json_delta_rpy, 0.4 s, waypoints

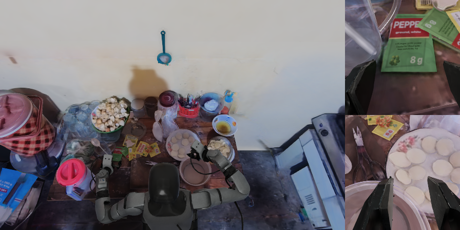R 280 -126 139, 43 66 -62, 83 -55 0, 37. L 289 325 17, 80 -15 -58, -17 -98 0, 75. Camera -166 -8 1190, 55 -2 -83, -3 -100 1

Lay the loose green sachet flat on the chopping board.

{"right": {"position": {"x": -0.1, "y": 0.1, "z": 0.0}, "rotation": {"roll": 0.0, "pitch": 0.1, "yaw": -0.1}}, "left": {"position": {"x": 2.3, "y": -1.9, "z": -12.1}, "rotation": {"roll": -0.2, "pitch": 0.3, "yaw": -0.1}, "grip": 0.94}}
